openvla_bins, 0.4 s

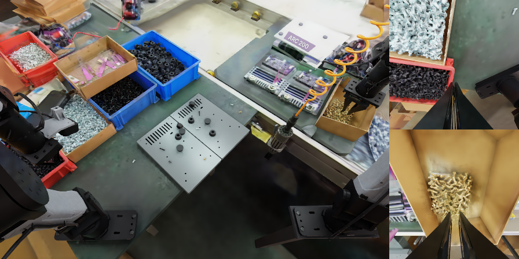R 512 -67 706, -2 55 83, 75 56 -35, 16. L -373 82 561, 2 56 83, 87 40 -30, 4. Camera 614, 0 -54 -84

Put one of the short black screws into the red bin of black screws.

128 128 128 128 128 128 42 99 121 132 129 117 110 0
